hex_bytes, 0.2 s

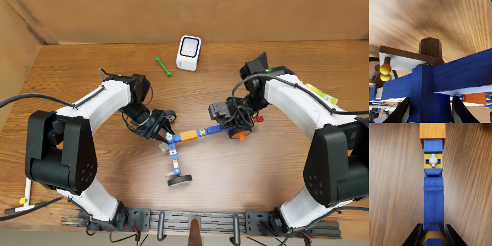R 102 637 257, -48 87 -11, -23 0 97, 20. L -87 645 217, 55 77 -32, 51 -1 86, 33. Camera 748, -4 92 38, 100 5 0

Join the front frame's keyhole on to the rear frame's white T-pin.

8018017F8800800800FFF7FF8037FA7EF80080EE25
